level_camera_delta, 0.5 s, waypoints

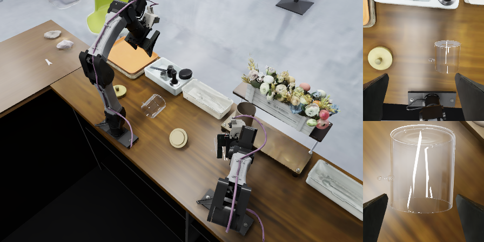R 197 1017 661, -14 66 73, 99 10 10, 87. L -178 780 1048, 29 88 36, 79 -1 -62, 87. Camera 1092, 0 78 63, 100 1 0

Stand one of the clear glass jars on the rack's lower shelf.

R498510506501501500500
